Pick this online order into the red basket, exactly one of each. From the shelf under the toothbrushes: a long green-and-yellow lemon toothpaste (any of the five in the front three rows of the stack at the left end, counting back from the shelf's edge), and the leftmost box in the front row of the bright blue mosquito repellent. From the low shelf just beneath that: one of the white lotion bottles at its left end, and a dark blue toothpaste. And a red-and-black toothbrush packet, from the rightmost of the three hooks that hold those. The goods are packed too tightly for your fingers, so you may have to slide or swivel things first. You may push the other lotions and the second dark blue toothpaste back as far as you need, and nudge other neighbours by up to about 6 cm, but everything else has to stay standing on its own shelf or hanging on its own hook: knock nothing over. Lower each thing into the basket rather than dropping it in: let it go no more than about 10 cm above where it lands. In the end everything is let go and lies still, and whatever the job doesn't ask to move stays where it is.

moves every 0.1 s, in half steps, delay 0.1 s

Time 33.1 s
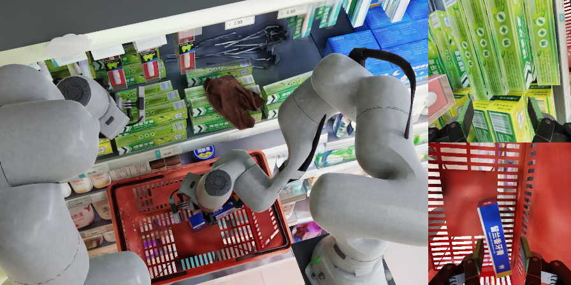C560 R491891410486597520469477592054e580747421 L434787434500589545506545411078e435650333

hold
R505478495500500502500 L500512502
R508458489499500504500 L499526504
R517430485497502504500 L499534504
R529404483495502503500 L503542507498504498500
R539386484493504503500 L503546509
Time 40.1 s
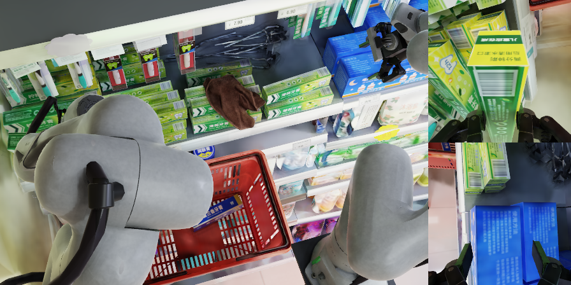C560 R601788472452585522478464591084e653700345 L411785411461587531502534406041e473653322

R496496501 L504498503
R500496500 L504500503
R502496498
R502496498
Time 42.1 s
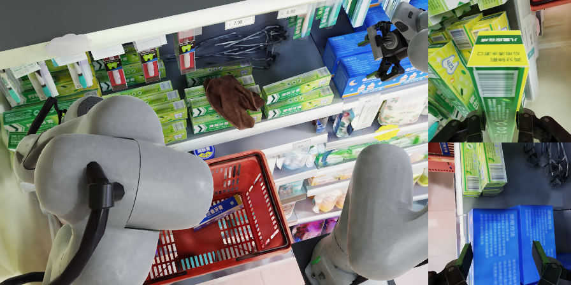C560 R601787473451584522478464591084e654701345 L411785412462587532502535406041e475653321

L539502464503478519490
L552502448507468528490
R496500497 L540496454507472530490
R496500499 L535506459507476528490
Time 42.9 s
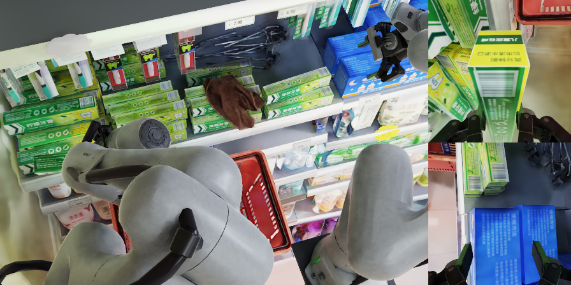C560 R601787472451585521478464591084e654701345 L429793402448580528514541410041e497666309

L551558472502488502490
L554560481502492500490
L554562491502494498490
L553564499
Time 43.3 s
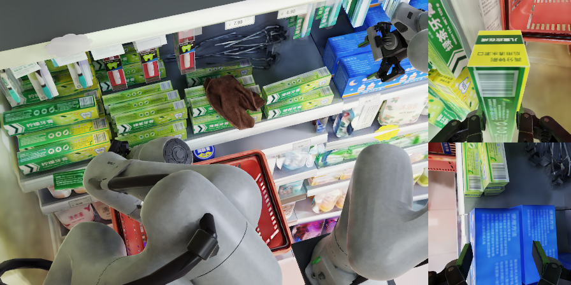C560 R601787472451585521478464591084e654701345 L439803396448581528517541410041e501670307

L532544505
L531546509502496498490
L537550510502498498490
L550562506503500496490
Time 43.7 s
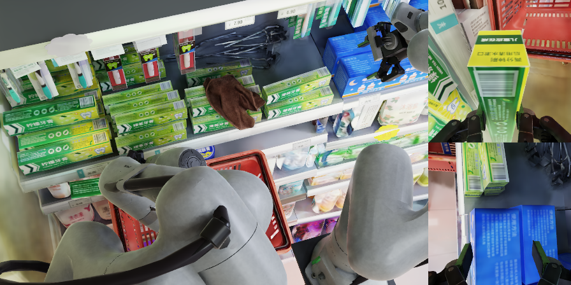C560 R601787473451585522478464591084e654701345 L446811395450582528517541410041e504674310

L535548508
L535552508500498498490
L537556508501498496490
L548568506499498494490
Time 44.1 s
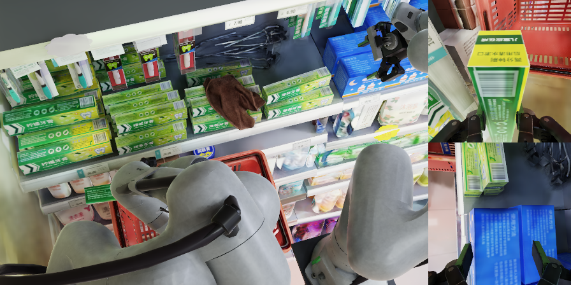C560 R601787473451585522478464591084e654701345 L454819395453583529516541410041e506677313

L533552508
L533556508499496496490
L535562508499496496490
L546574504497496493490
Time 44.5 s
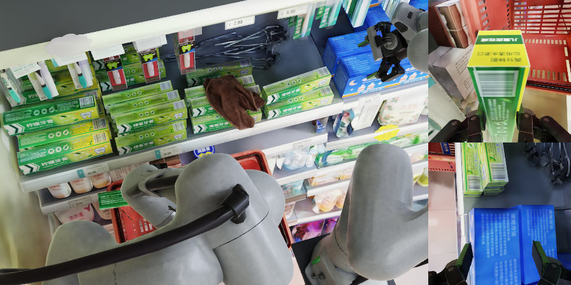C560 R601787473451585522478464591084e654701345 L460826395456585528516539409041e508681317

L534558506499496496490
L532564505497494495490
L532570505497494493490
L540580503495494493490
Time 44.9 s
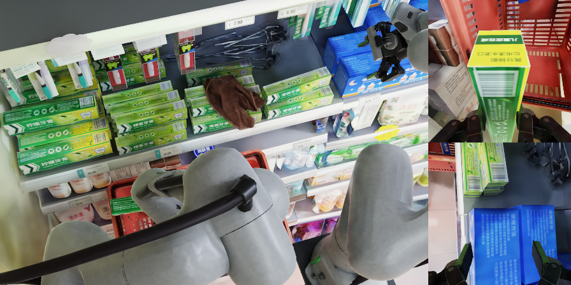C560 R601787473451585522478464591084e654701345 L467836394459587527518536409041e510687323

L540590501493492493490
L538596500493492493490
L536600500493492495490
L533602498491492494490
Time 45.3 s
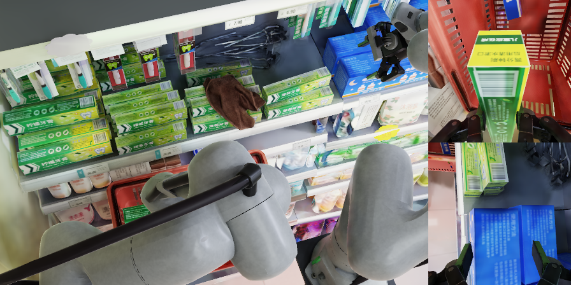C560 R601787473451585522478464591084e654701345 L474848393462590523521532407041e512694330

L529604495490490496490
L526604492490490496490e508580546
L522606492490490498490
L518606487488492498490
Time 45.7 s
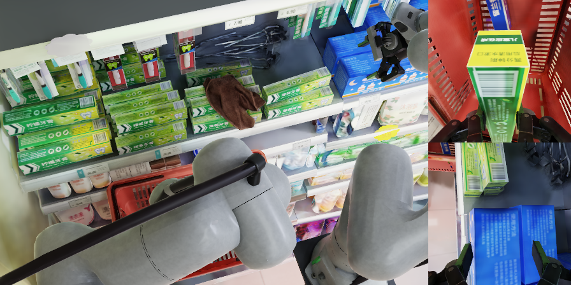C560 R601787473451585522478464591084e654701345 L479863391464592518525528407041e513704337

L517608485486492500490
L513606484484492499490
L511606484484490501490
L509606483484490501490
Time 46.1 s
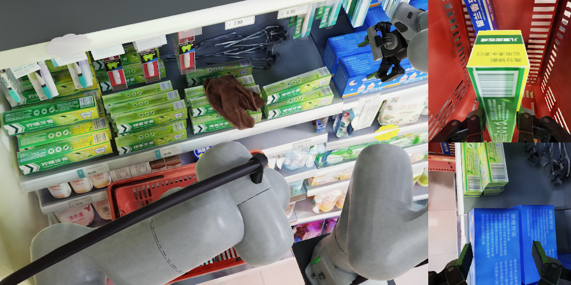C560 R601787473451585522478464591084e654701345 L481876389465593513526524406041e513715341

L509606481484490499490
L508606479484490499490
L506604479484490499490
L505578485486492500490
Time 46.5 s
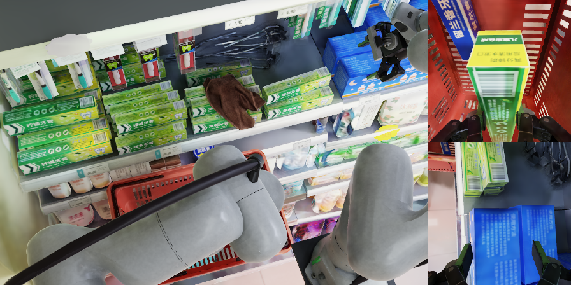C560 R601787473451585522478464591084e654701345 L482892386465594506529517406041e511727346

L504570487488492500490
L507560485488492500490
L507556483488494500490
L507550483488494500490
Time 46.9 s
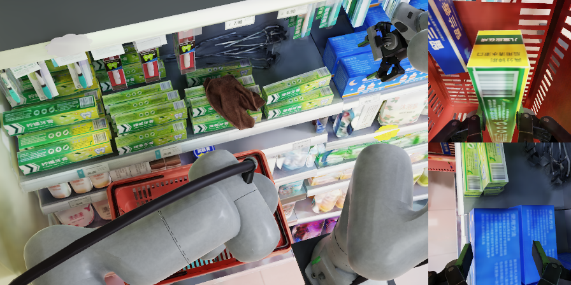C560 R601787473451585522478464591084e654701345 L482901384466594502531514406041e509736348

L505544485487494502490
L502532488489494502490
L502526490489496502490
L502522488492496501490e482512521
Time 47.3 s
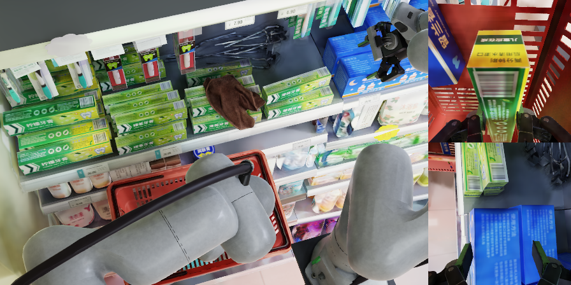C560 R601787473451585522478464591084e654701345 L482906384466594500532512406041e508740349

L502522486492496501490
L500522486492494501490
L500524488492494501490
L500520490491496503490
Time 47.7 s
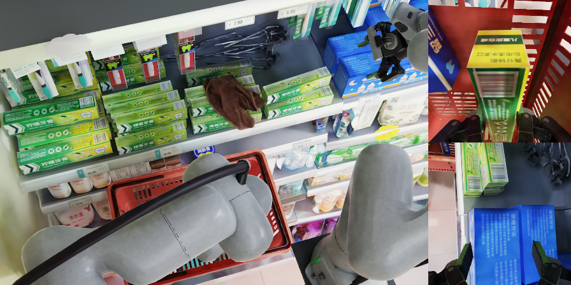C560 R601787473451585522478464591084e654701345 L483909383467594498533510406041e507742350

L500516490491496503490
L502510490493498503490
L502506490493498503515
L502504490493498503515
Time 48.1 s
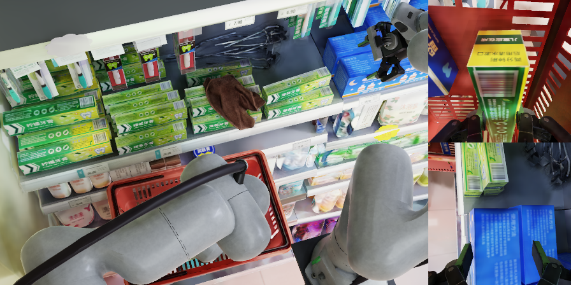C560 R601787473451585522478464591084e654701345 L483910383467595498534509406041e506743351

L502504490493498503515
L501504494495498503510
L501502496
hold
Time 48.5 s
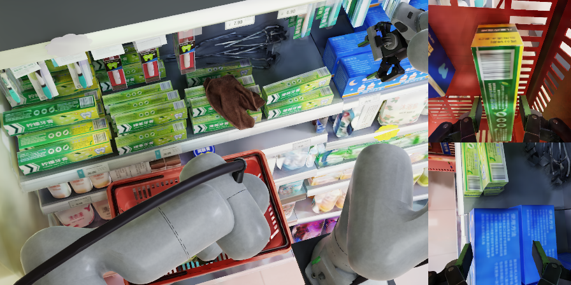C560 R601787473451585522478464591084e654701345 L483911382466594495535508406056e505743352

hold
hold
hold
hold
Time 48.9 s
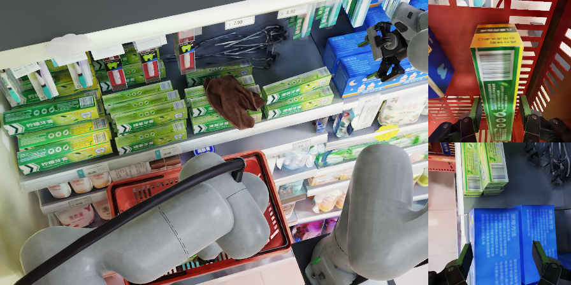C560 R601787473451585522478464591084e654701345 L483911381466594495535507406056e505742352

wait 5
R498510500 L506480501
R498520502500502500500 L516460503
R496528501 L521432506
R498532502 L525404506502498502500
R497530504 L522388502
R497530508500500498500 L510374502505492507500
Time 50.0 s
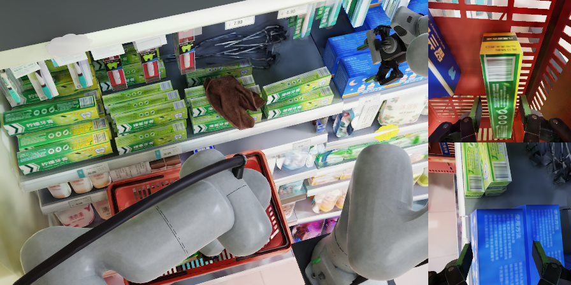C560 R601790472450584522480464591084e654701345 L487906384467594495535508407056e506738352

R496530510 L499370504511486508500
R496530511501500496500 L489372504513484508500
R496524511 L483374505517480507500
R496518511 L479376505519476507500
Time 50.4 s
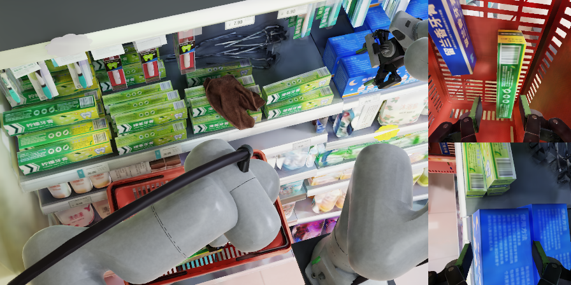C560 R600793471450584522481464591084e654702346 L489892387466594498541513409056e509726350

R498514512 L477380506519474505500
R499514504 L476380508522474504500e513400449
R501514496 L476378508522474504500
R501514492 L476382510522474502500
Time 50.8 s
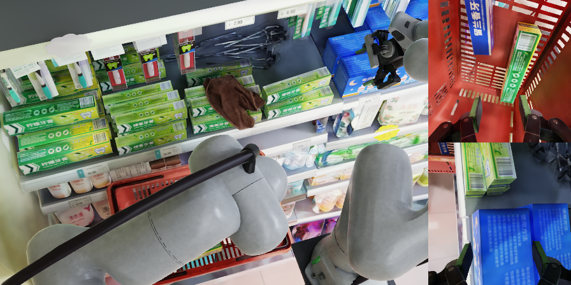C560 R600793472450584522481464591084e654702346 L487876391463593503552523418056e511713344

R505512485 L474382512524474500500
R506512479 L474382512527472498500
R508510477 L474388510525474498500
R509506471 L476388512527476496500
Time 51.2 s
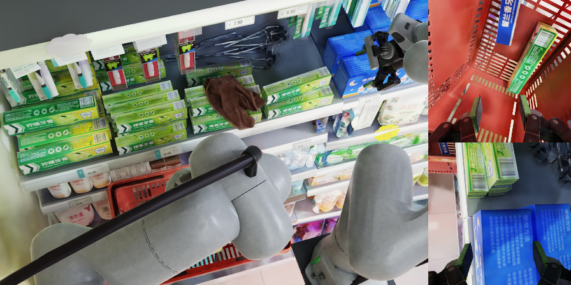C560 R600794470450583523482464591084e654702345 L484862395462592509562532428056e512703339

R512502466 L475386514529476495500
R512500464 L475394514529478495500
R515498460499498494500 L475394514529476495500
R515496458499496494500 L475392516532476493500
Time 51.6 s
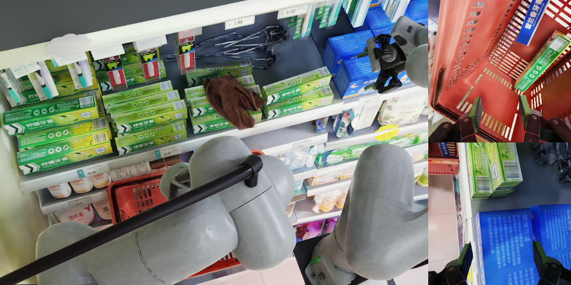C560 R601792467449583524483463591084e654702341 L480850399461591516570540441056e512695332

R515498460499496494500 L479400515530478493500
R513510470497494491500 L479398517530478491507
R509520481497494491500 L479396519530478489507e481438444
R508526489497492491500 L479406517528480489507
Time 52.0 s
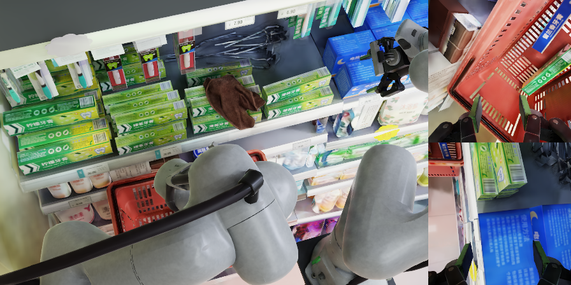C560 R601791464449582525484463591084e654702337 L477838404460589524576546455062e511689325

R507534495497492491500 L481404519531480487500
R506540499497494491500 L481400519531480485500
R504542501497494491500 L485410516529482487500
R506534503497494493500 L485406518529482485506
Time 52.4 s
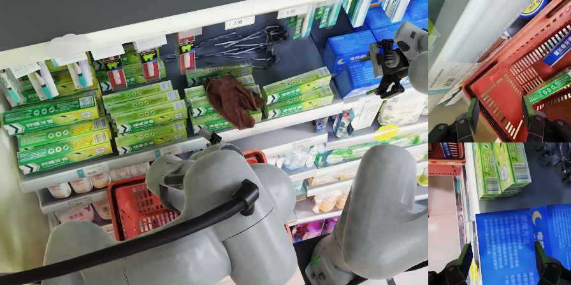C560 R601794464450583524483463592084e654702337 L474826409461586532582548470063e510684320

R507526505499494494500 L488404522531480483506
R511518508499496494500 L489414518529482485505
R510516510501496494460 L490410521529482483500
R510516510501496492460 L492406523532482481500
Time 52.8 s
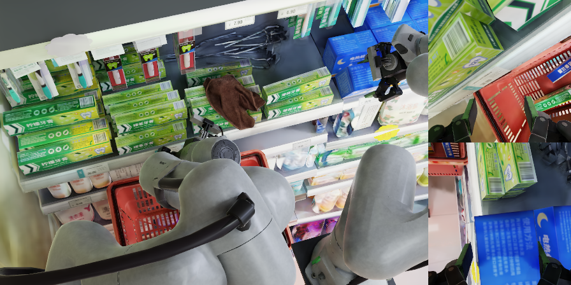C560 R601795463449583523483464592084e654702338 L473815414462583540587547484069e509681314

R510516510501496492460 L495416519527484482500
R508518501497494493460 L496412522530484481506
R508520499497494495460 L500408526532484479506
R508520499497494495460 L500418522528486480506
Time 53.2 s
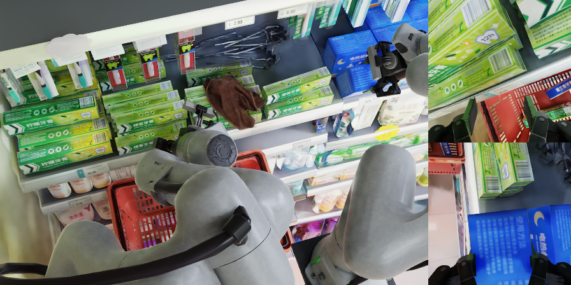C560 R601794464450583525483463591064e654702338 L472805420464579549591542498074e508679310

R508520499497494495460 L504416525528486480500
R508520499497496495490 L507412530530486479500
R509518497497496495490 L508418526528488480500
R509508495497496495490 L513416529530488479500
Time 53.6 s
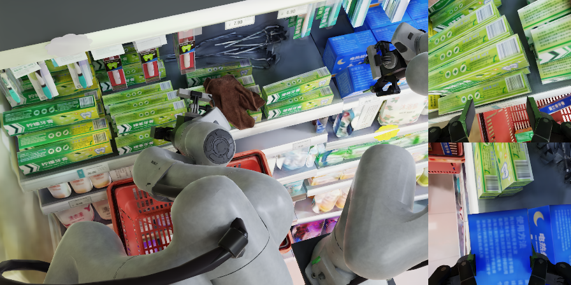C560 R601795465450583524483463591064e654702339 L473795426466576556593536508075e507678307

R509498493497496495490 L519414534530488477500
R510492491497496495490 L521418532530490479500
R510484488497496495490 L530416538530492477500
R511474486497496495490 L537414543531492475500
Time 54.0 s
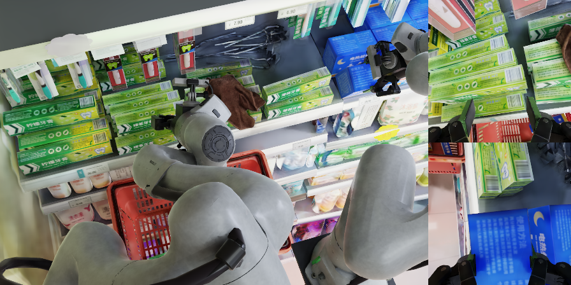C560 R601795465450583524482463591064e654702339 L475786431469570564595526518075e506677305

R511468484 L541414546528492476500
R513464474 L541418544526494478500
R514464466 L540424537524496480500
R511468459 L535432532523496482500
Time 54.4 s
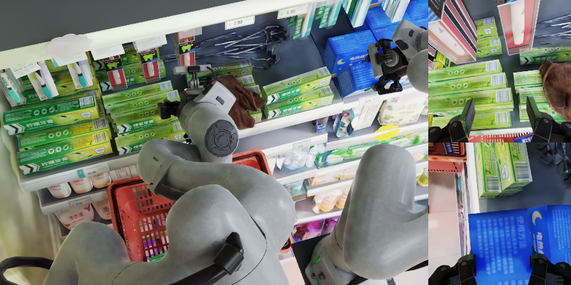C560 R602792464451584523481464591064e654701337 L481775439474565572596513524075e506676304

R507470457496498497490 L528442525521496485500
R504474464 L519452518516496489500
R501472470 L514456513514498490500
R501472472 L510460512514498492500
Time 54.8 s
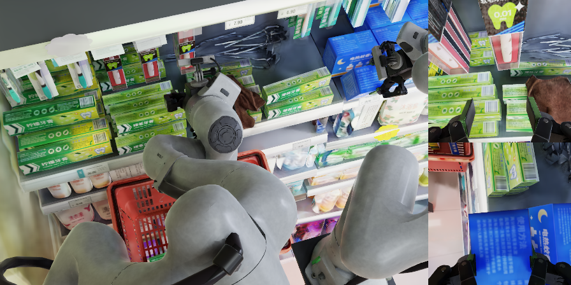C560 R604791460452585522480465592064e653700333 L485771442476562575596506526075e506676304

R499470471 L510462510511498494500
R499470471 L509464510511498494500
R499470471500498500490 L509462510511498494500
R499470471 L509464510511498494500
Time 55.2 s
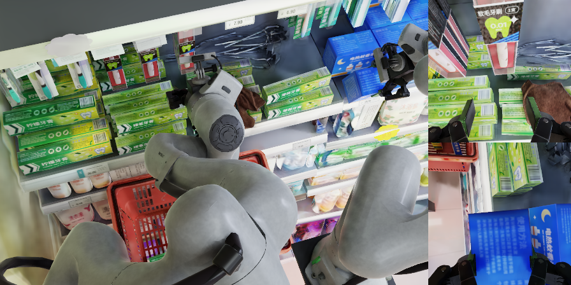C560 R604789457453586522480466592064e652699330 L487769443477561576596504526075e506676304

R498472475 L507464507511498496500
R497474481 L505468505511498496500
R496478485 L502470502509498497500
R494478489 L500472502509498497500
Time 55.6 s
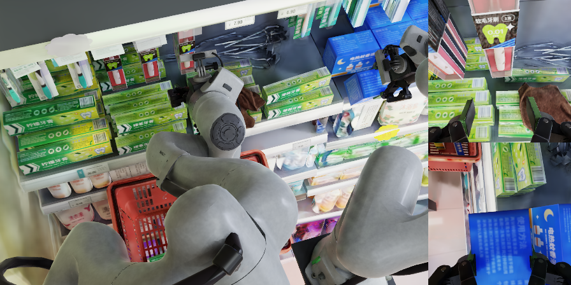C560 R605788455454586522480466592064e651698328 L487768444478560577596502527075e506676304

R493478491 L500472502509498497500
R497482491 L500474500509498497500
R499488494 L500476500508500499500
R501496496 L500484500
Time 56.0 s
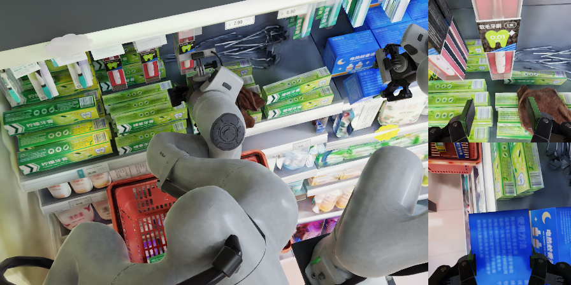C560 R604786454453585521480466592064e651697327 L488766444478559578596499528075e506676303

L496492499
L492498501
L492500501
L494500499
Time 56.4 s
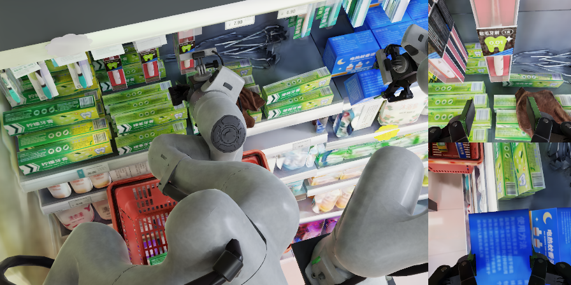C560 R604786453453586521479466592063e650696326 L488765444478557579596499527075e506676302

L494502499
L496502499
L496502497
hold
hold
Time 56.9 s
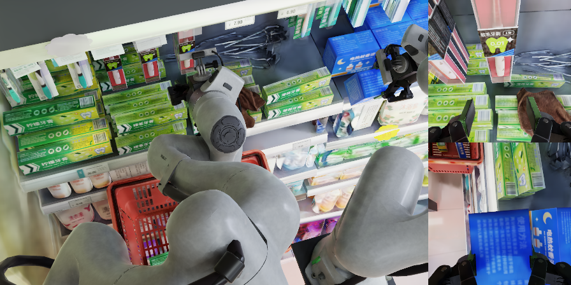C560 R604786453453586521479466592063e650696326 L487765444478557579596500527075e506676302

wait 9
R492504488495496495490
R482506473490494490490
R468514448483488481490
R458522426476484474490
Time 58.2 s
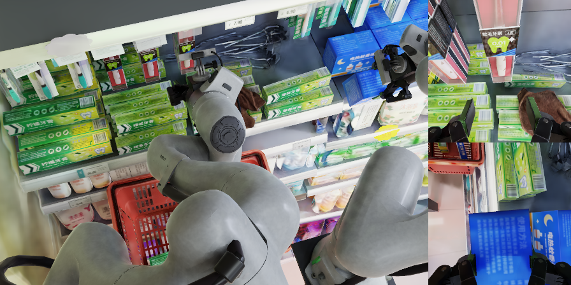C560 R601786452453586518476468592063e650695327 L487765444477557579596500527075e506676302

R466522425475486469490
R465528421475486465490
R464532423474486463490
R463536423476486463490
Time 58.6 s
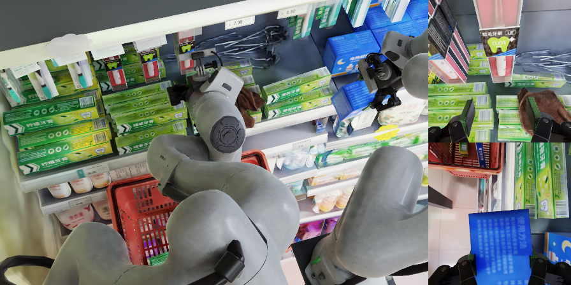C560 R594789444457590507467477591063e649691330 L487765444477557579596500527075e506676302

R456540427477484466490
R451540433479482468490
R448540436481482470490
R447540440484482473490
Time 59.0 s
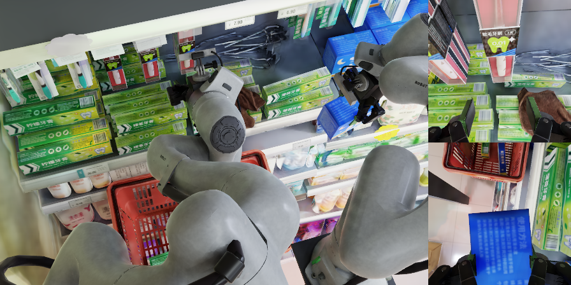C560 R582794434466594492454491588063e646684338 L487765444477557579596500527075e506676302

R447542442486482475490
R449544443488482476490
R449548443490480478490
R449550445491480480490
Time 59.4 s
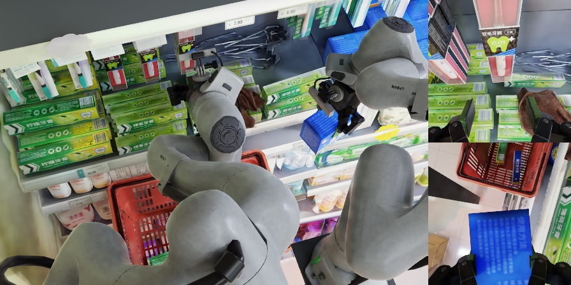C560 R570798426472595483444499583063e644681348 L487765444478557579596500527075e506676302

R450550449493480483490
R448550450495482483490
R447550452496482485490
R447550454496480485490e478502581
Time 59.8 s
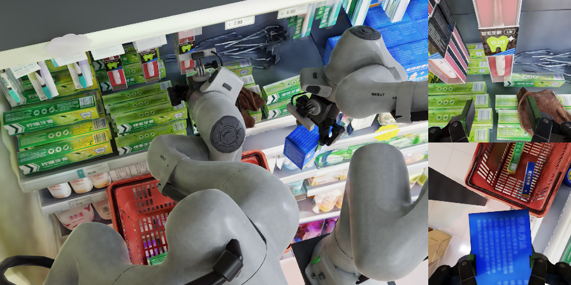C560 R558804419477594475434504575063e642682359 L487765444478557579596500527075e506676302

R449554455498480487490e478508583
R449554455500480490490
R447554456499480492490
R445556456499480494490
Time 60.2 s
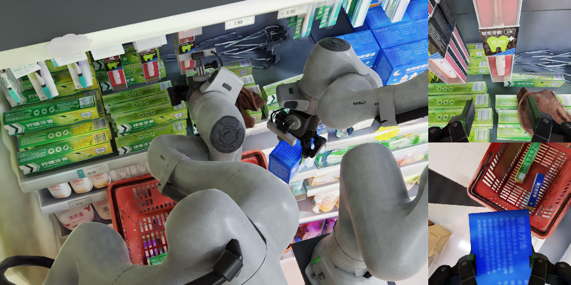C560 R548811412483594470425507566063e639684372 L487765444478557579596500527075e506676302

R442558458501478496490
R440560461500478498490
R439564463502478500490
R439568465502478502490
